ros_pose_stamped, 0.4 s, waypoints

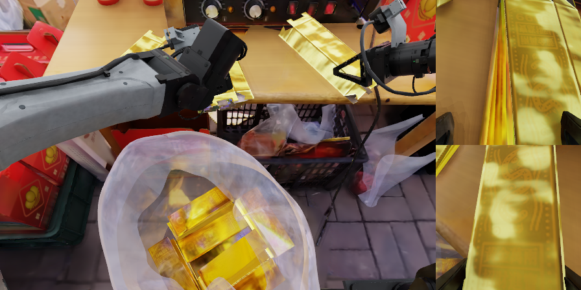R 438 -286 66, 50 59 -63, 57 -77 -27, 60. L 444 32 36, 78 2 -63, 18 -96 20, 79. Camera 38 6 450, 49 -2 -87, -3 -100 1
right_pose: {position: {x: 0.4376, y: -0.2855, z: 0.0665}, orientation: {x: -0.874, y: -0.230, z: -0.352, w: 0.246}}
right_gripper: {position: 0.0596}
left_pose: {position: {x: 0.4439, y: 0.0317, z: 0.0358}, orientation: {x: 0.893, y: 0.127, z: 0.428, w: 0.052}}
left_gripper: {position: 0.0795}

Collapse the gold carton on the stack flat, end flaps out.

right_pose: {position: {x: 0.4377, y: -0.2856, z: 0.0661}, orientation: {x: -0.874, y: -0.231, z: -0.348, w: 0.249}}
right_gripper: {position: 0.0580}
left_pose: {position: {x: 0.4344, y: 0.0391, z: 0.0250}, orientation: {x: 0.900, y: 0.120, z: 0.418, w: 0.041}}
left_gripper: {position: 0.0797}
